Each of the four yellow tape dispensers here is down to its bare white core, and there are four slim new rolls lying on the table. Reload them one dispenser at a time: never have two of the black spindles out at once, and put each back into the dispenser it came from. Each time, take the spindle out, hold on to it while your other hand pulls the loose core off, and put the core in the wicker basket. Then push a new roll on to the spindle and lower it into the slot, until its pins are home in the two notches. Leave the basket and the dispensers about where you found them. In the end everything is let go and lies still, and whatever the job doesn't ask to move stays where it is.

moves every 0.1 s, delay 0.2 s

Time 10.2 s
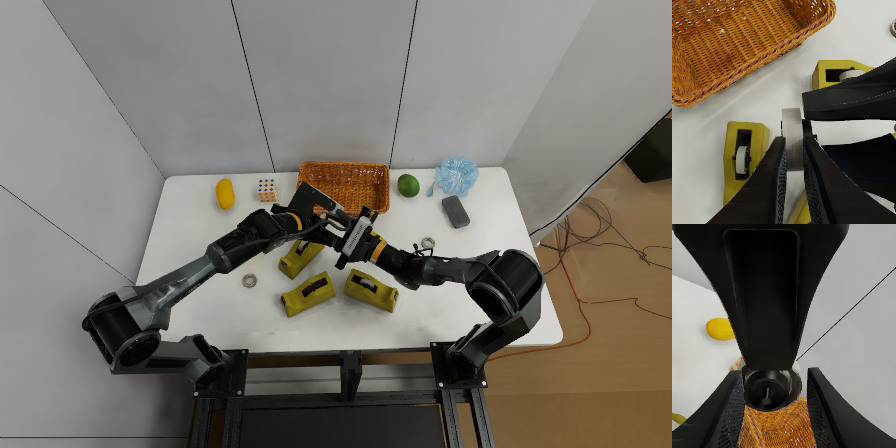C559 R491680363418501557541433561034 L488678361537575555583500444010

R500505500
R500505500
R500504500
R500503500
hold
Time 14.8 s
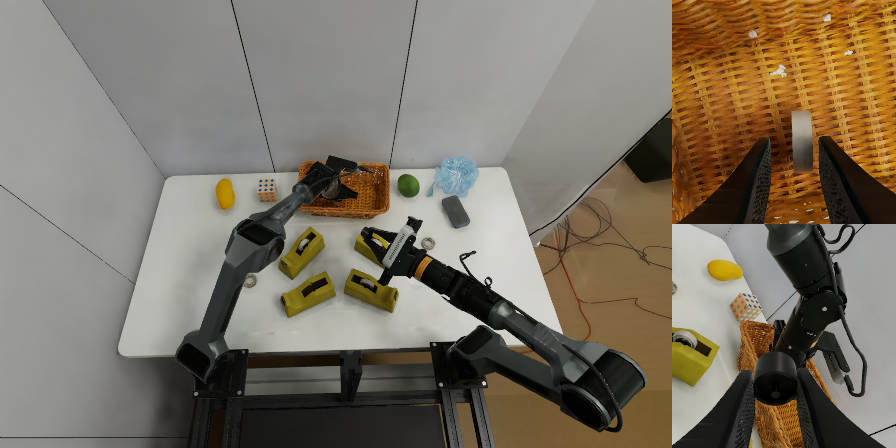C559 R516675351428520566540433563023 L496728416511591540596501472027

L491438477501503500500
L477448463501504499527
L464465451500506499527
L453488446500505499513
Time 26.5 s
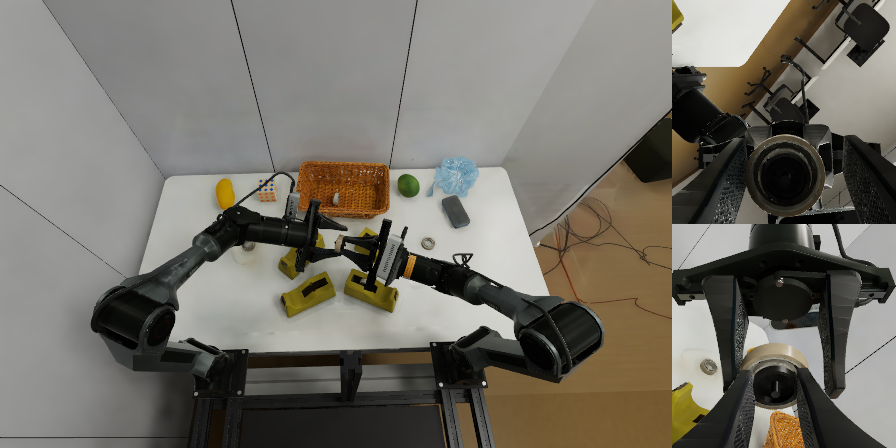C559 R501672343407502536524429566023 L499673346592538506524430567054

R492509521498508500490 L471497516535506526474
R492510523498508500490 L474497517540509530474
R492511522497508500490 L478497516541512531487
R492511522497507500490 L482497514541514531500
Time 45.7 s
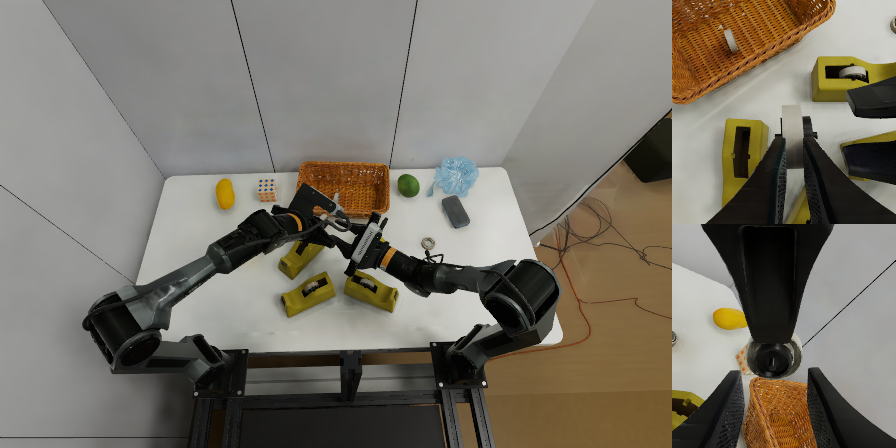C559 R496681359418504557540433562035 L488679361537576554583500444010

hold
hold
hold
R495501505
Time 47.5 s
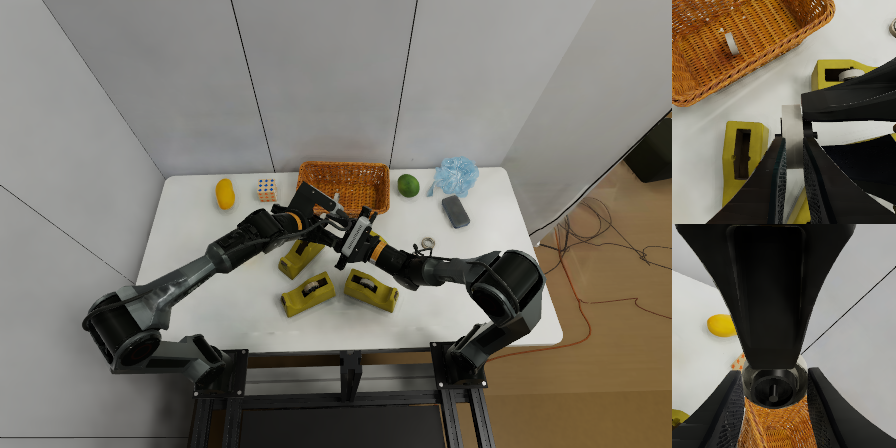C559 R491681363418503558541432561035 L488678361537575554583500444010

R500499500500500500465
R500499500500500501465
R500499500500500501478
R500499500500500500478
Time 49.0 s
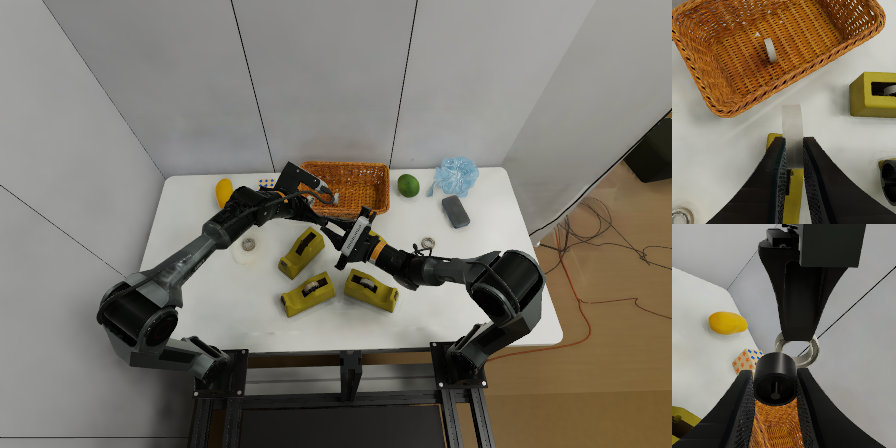C559 R491681362418503558541432561023 L480682381532578554586500449010

R532497486495505495490 L512534563490488505491
R533498485494506494490 L509542558490487506491
R533499484494506493490 L506551552489487506491
R534500485493506493490 L502562540490488506491
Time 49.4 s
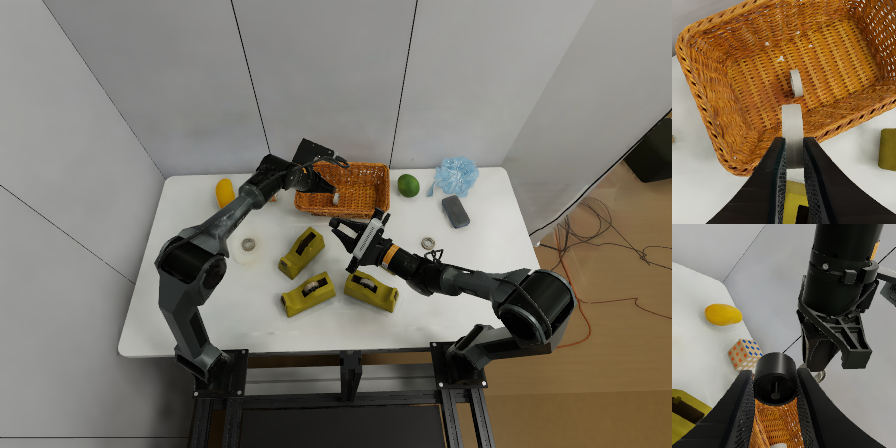C559 R500677358421508561541432561023 L485692404524583550591498460010

R535501485493506494490 L499569529490489505491
R533501485494505494490 L496568518492490504491
R531501486495504495490 L495564512493492504491
R520503491496503496490 L496550509496494503491
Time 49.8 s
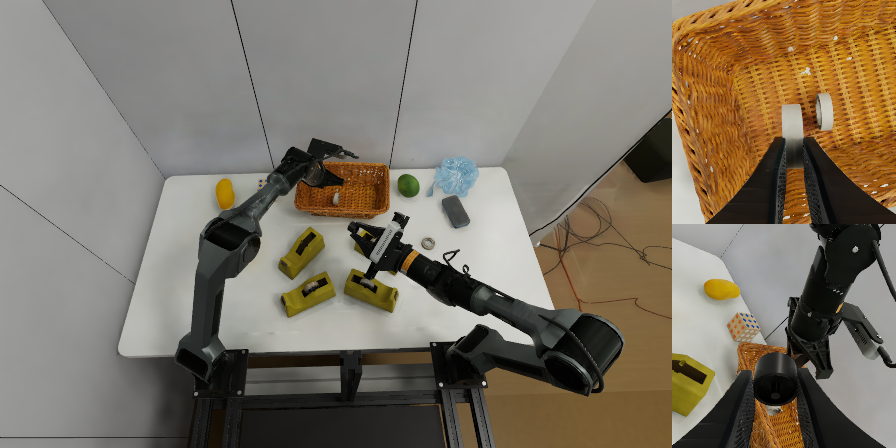C559 R511674353426515566541433562023 L486713415514589543596499471010

R510505495497501498490 L497538509499497501491
R504506499 L498521506
R503505500 L498510504
R502504499 L497506501499499501519
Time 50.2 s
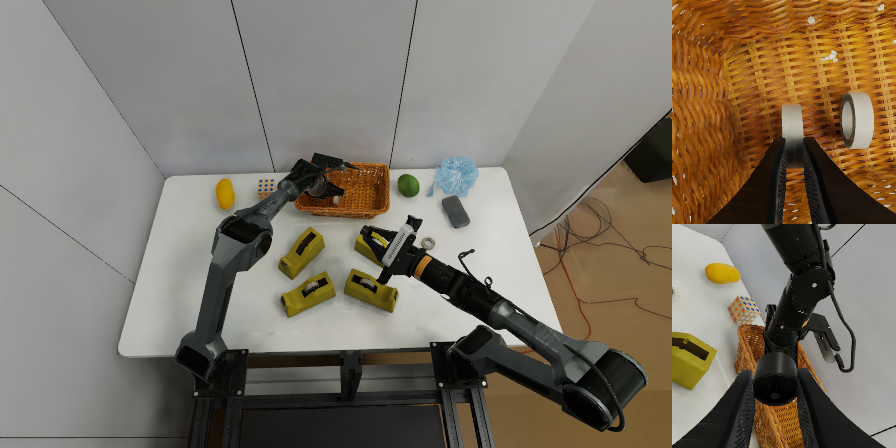C559 R516674351428519567541434563023 L486726417511591541597500475010

R501503499 L496506500499499501519
R501502499 L496506500499499502513
L496505499
L497504499
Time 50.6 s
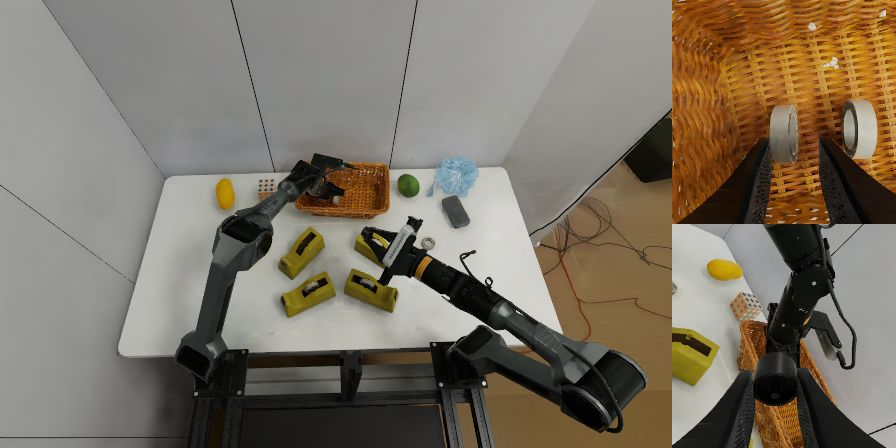C559 R517675351428520567540434563023 L486727418511590542597500475027

L498502499
L499501499
hold
hold
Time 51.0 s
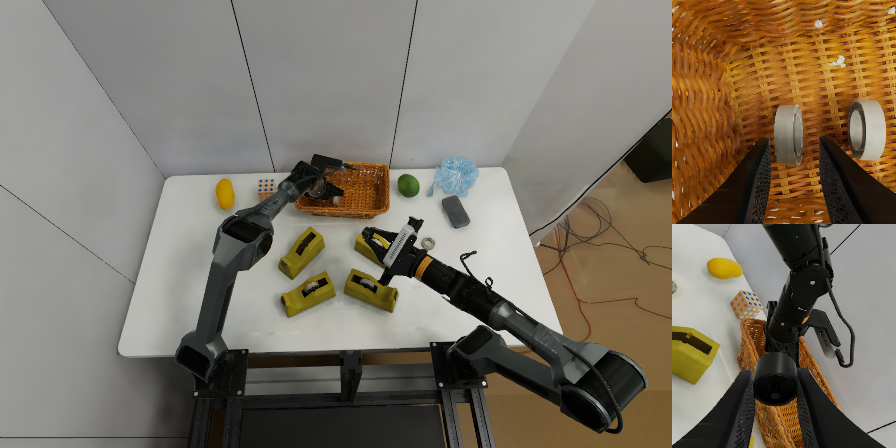C559 R517675351428520567540434563023 L485728417509591541597501476027

hold
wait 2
L500486497
L500473495
L497453489
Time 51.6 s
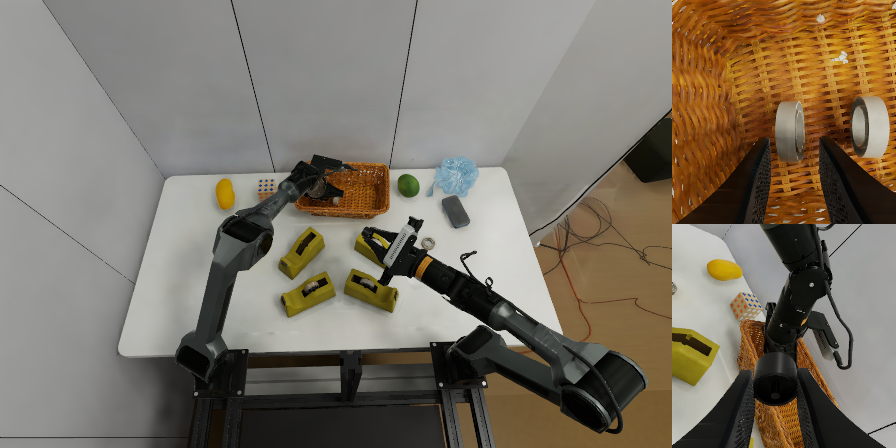C559 R517675351428520567540434563023 L485728417509591540597501476027

L494435485502502499500
L477441476503502498527
L460455468503502498527
L445481464502500498513
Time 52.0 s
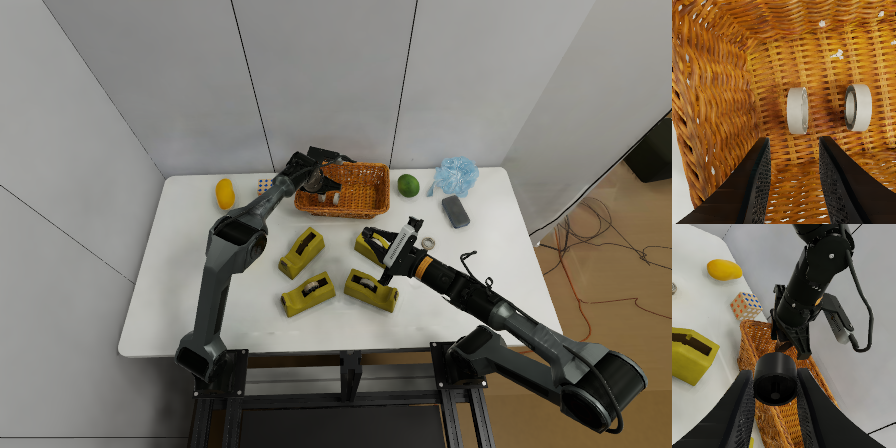C559 R517675351428520567540434563023 L482711413509590542597502476041

L438497467503498497500
L437504468504497497500
L438504469504496497500
L439504470505494497500
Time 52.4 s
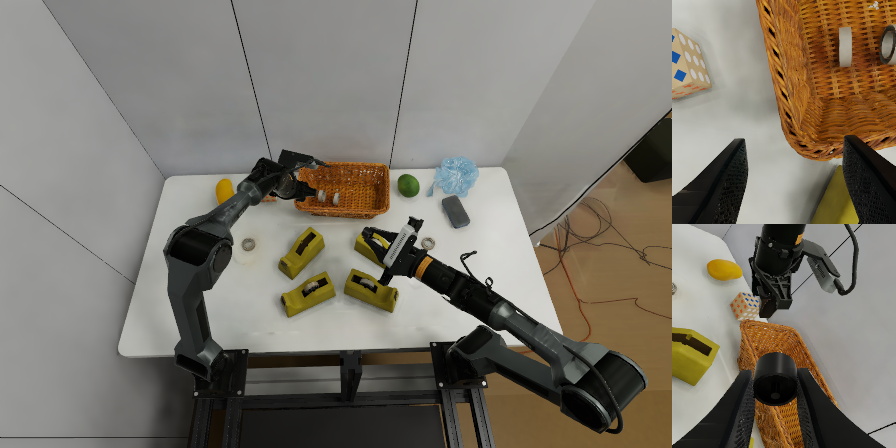C559 R517675351428520567540434563023 L461708400508590543598501479054

L439505470505492498500
L443517471505491499500
L447528471505491499500
L461544477505494499500
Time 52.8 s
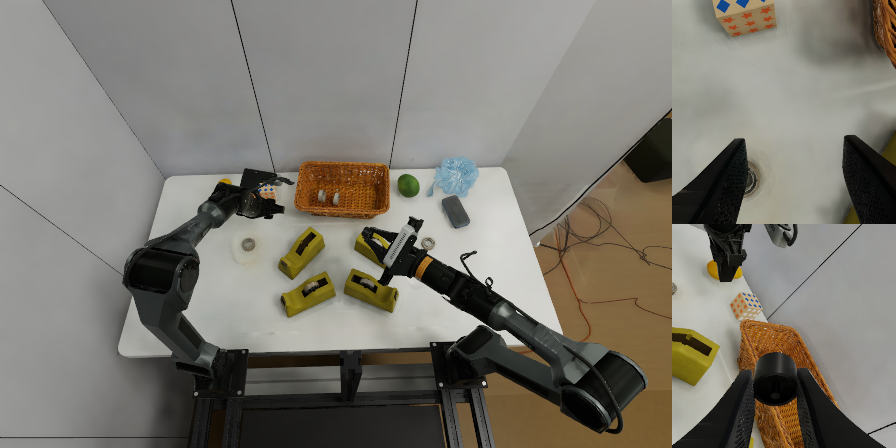C559 R517675351428520567540434563023 L440711388505589546599500488054

L473554482505496500500
L487550490504498500500
L495544495503499499500
L499526499
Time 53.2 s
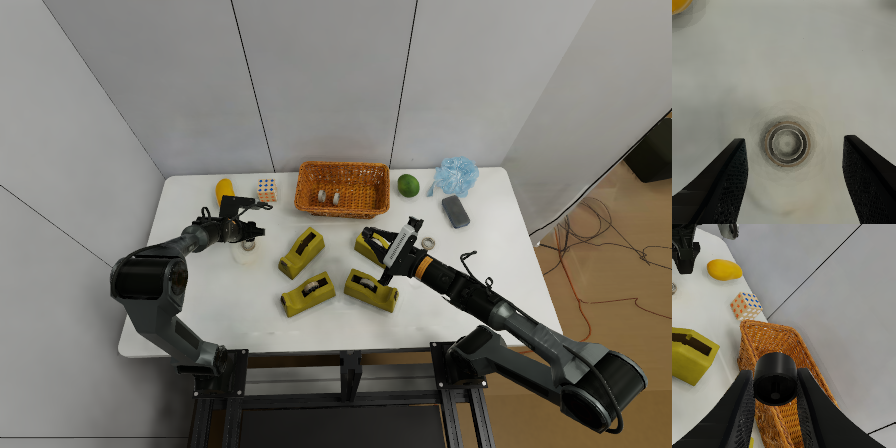C559 R517675351428520567540434563023 L429727379503587548600500495054

L500511501
L500503501
hold
hold
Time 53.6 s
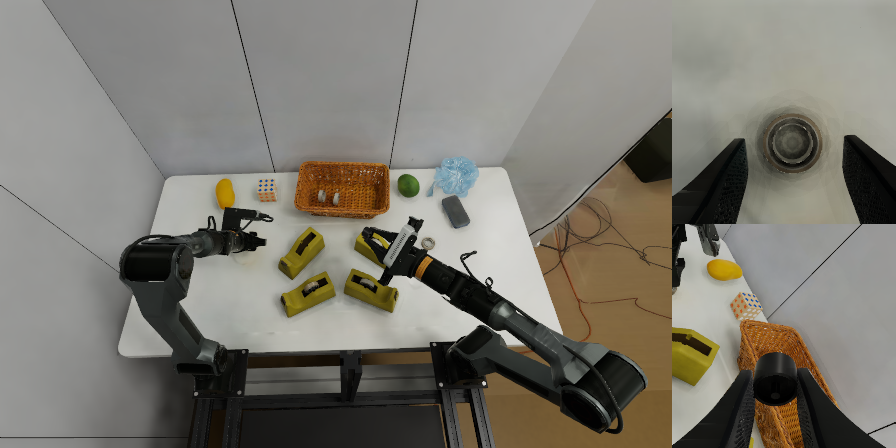C559 R517675351428520567540434563023 L429733379503587550600500495054

L500502499
L500502498
hold
hold
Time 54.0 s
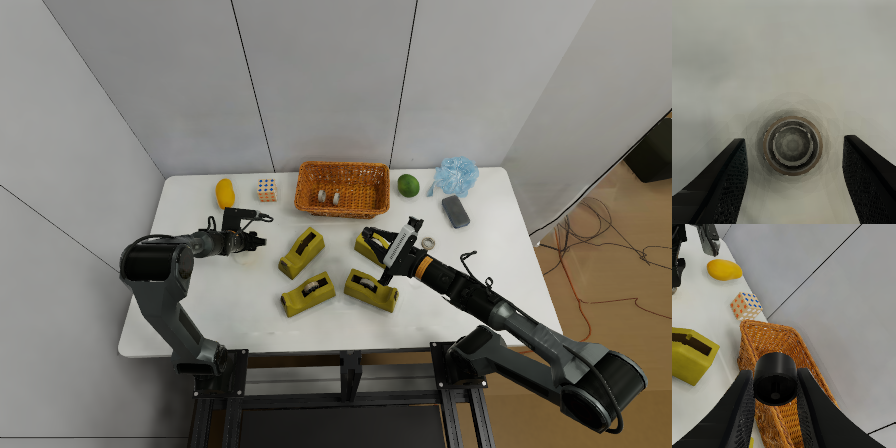C559 R517675351428520567540434563023 L429733379503586550600500495054

hold
hold
L500508505
L500517509
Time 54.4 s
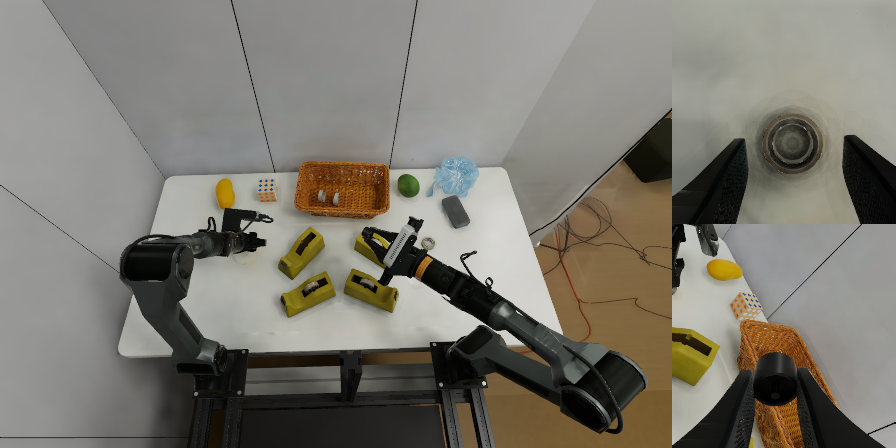C559 R517675351428520567540434563023 L429733379503586551600500495054

L500520509
L501518508
L500509507
L500502506
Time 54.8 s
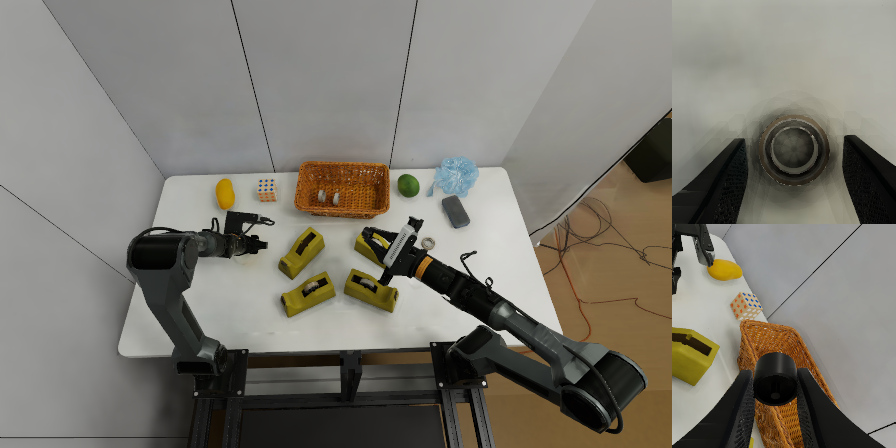C559 R517675351428520567540434563023 L429741380503587549600499495054

L500498505
L500497504
L500497504
L500497504
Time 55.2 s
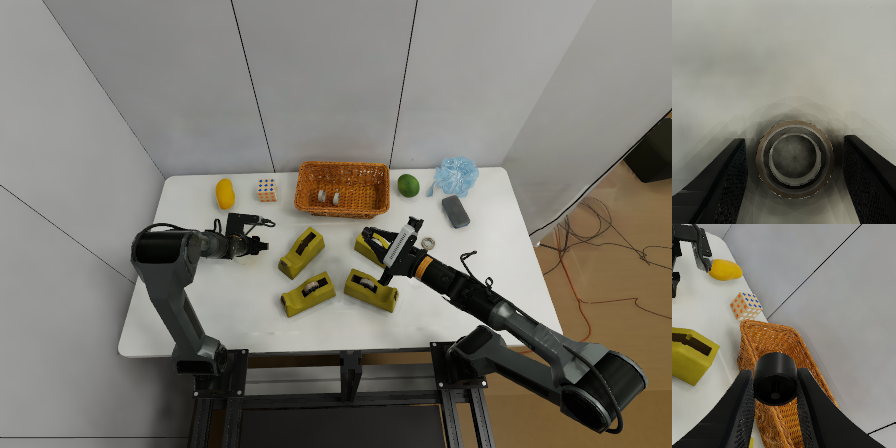C559 R517675351428520567540434563023 L429742380503587549600499495054

L500498503
L500498502
hold
hold
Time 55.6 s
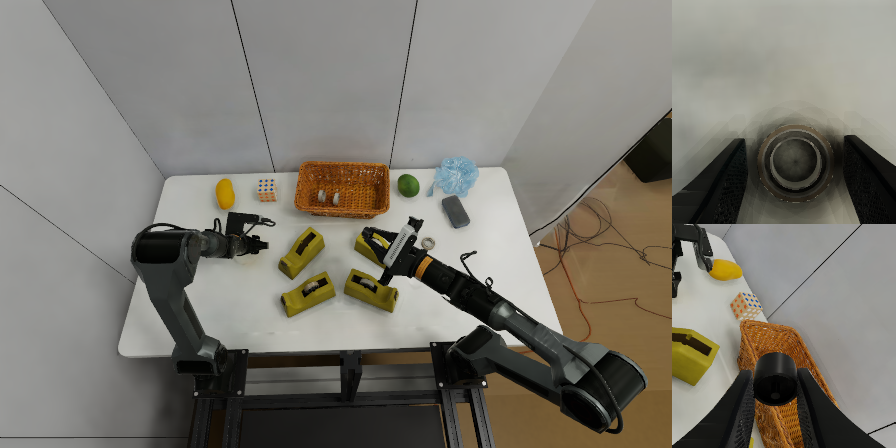C559 R517675351428520567540434563023 L429741381503587550600500495054

L500500501500500500479
L500500500500500500479
L500500500500500500490
L500500500500500500494
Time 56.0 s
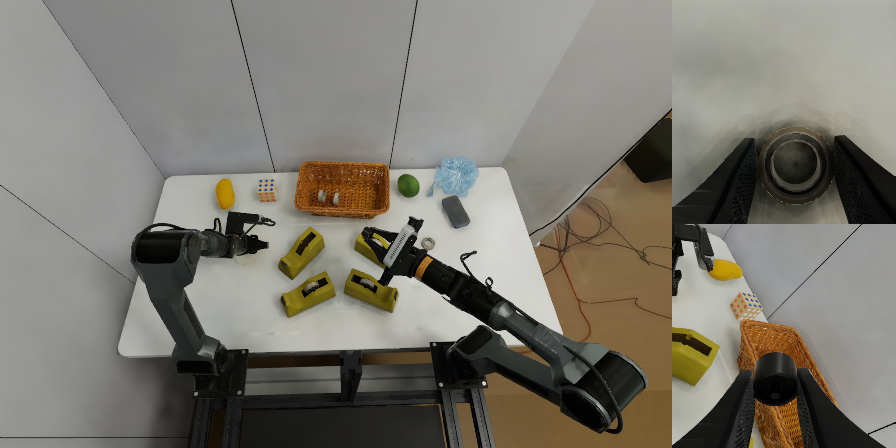C559 R517675351428520567540434563023 L429741381503586550600500495040

L500500500500500500494
L500501500500500500494
L500486500503498499504
L500471500506497498500
L504450497509491492500
L508436493510486487500
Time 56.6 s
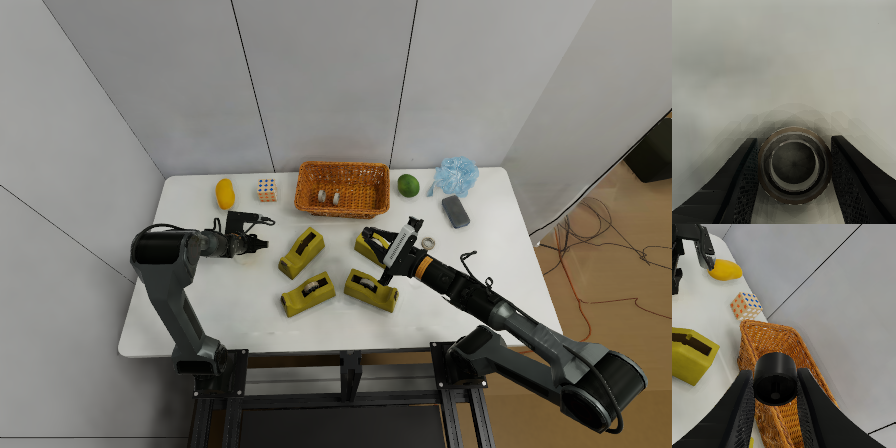C559 R517675351428520567540434563023 L428737382503584553600499496040

L520433484507481478500
L531435477505481473500
L544445468499482466500
L552453462494484463500
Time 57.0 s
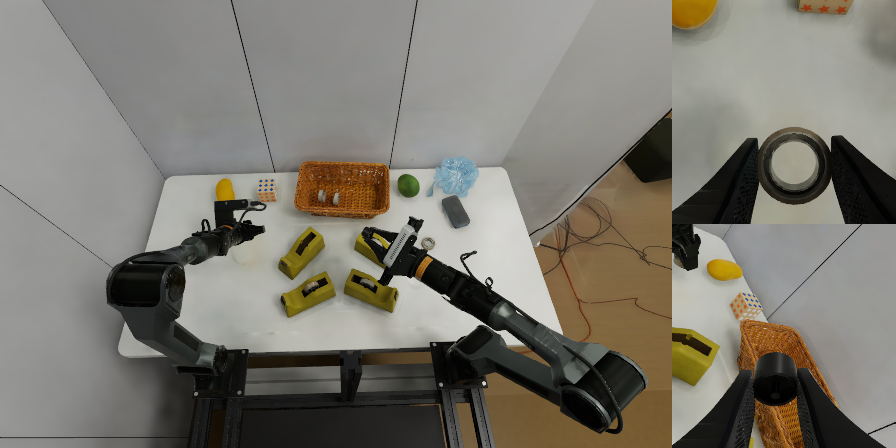C559 R517675351428520567540434563023 L433714381507576565597481513040

R492499497502496501490 L557458459489486459500
R484498493504491503490 L558460458485487457500
R478497490506486504490 L559459459482490457500
R477498490506483504490 L561456460480492457500
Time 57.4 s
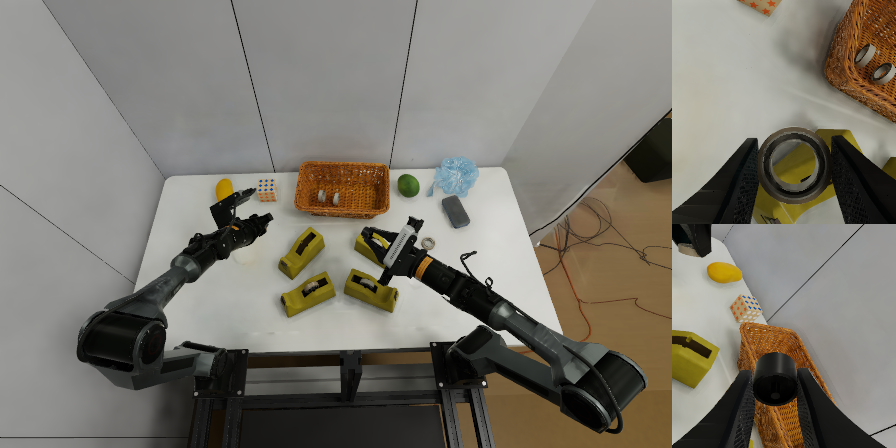C559 R515674350426516565540434563023 L450699370527572563577444532040

R477499490506482505490 L562456460478496460500
R478501489506481505490 L562456459476499462500
R477498488506483506490 L563460460476504468500
R477497488506484505490 L564463461476508472500
